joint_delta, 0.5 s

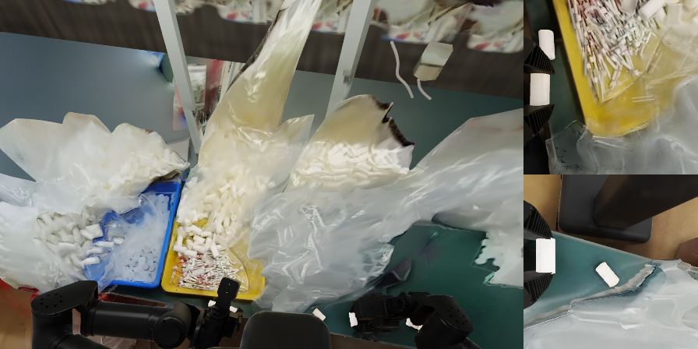R joints 68 -70 -46 -153 -7 33 64, 204 -240 79, -3 40 -91, 100 9 0, 33. L joints 103 111 66 -158 113 12 77, 224 126 67, 39 -14 -91, -34 -94 0, 32. Camera 22 35 1252, 49 1 -87, 2 -100 0

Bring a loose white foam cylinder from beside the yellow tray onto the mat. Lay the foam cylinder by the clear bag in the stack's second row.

R494510481489493507520499 L485502484499499495498499
